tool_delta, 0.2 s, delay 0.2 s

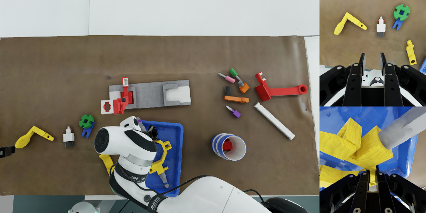R -18 803 -62, 43 90 -8, 34 -8 94, 11. L -482 551 -74, 0 100 0, 100 0 10, 30. Camera 858, 0 99 12, 100 0 0

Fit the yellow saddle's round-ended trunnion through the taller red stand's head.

R447472408511518504489 L495534495486492489501
